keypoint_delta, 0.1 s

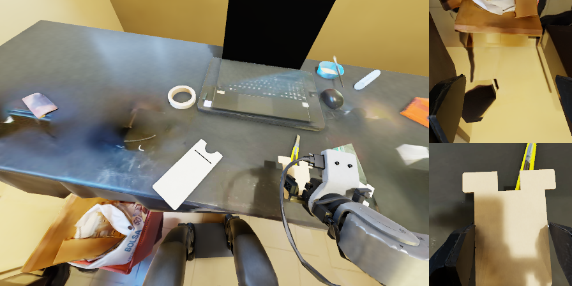R 215 315 66, 13 80 58, 98 -1 -20, 64. L -457 342 -76, -33 94 5, -16 -1 -99, 78. Camera 381, 4 89 45, 100 -5 0

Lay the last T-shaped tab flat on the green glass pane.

R536499500523499500498501491 L500500500500500496501500505
